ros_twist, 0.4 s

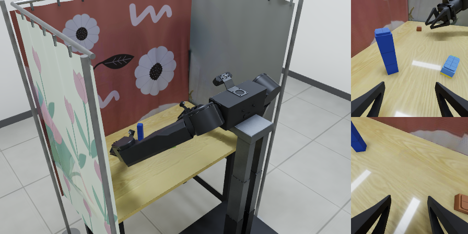R 528 -98 66, 67 49 -56, 58 -82 -3, 55. L 495 229 75, 37 -89 -28, -93 -38 -2, 75. Camera -789 1011 1269, 64 -52 -56, -64 -77 0

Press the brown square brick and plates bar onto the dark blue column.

right_twist: {linear: {x: 0.079, y: -0.116, z: 0.002}, angular: {x: -0.06, y: 0.06, z: -0.46}}
right_gripper: {position: 0.056}
left_twist: {linear: {x: 0.029, y: 0.052, z: 0.012}, angular: {x: -0.10, y: -0.01, z: 0.36}}
left_gripper: {position: 0.077}
